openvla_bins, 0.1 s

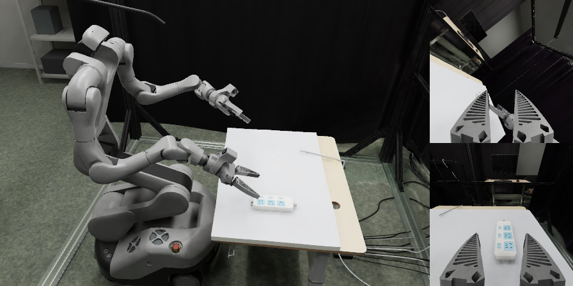R 174 176 1474, 88 44 20, -10 57 -82, 118. L 131 -123 1630, 56 46 -69, -51 -46 -72, 68. Base. Camera 1075, 0 -83 -56

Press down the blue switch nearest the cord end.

128 127 127 128 128 128 254 128 128 128 128 128 128 149 128 128 128
